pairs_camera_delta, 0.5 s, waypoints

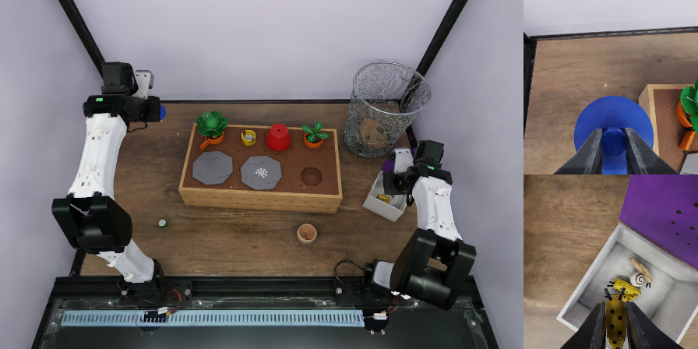R 391 26 934, 0 5 100, 100 -6 0, 13. L -316 -189 882, 5 -21 98, 100 5 -4, 15. Camera 938, 0 -53 -85

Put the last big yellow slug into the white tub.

R: position x=+10 y=+8 z=+16 rotation rx=+1.1 ry=-3.7 rz=-3.5 grip=-1 | L: position x=+0 y=+0 z=+0 grip=-15
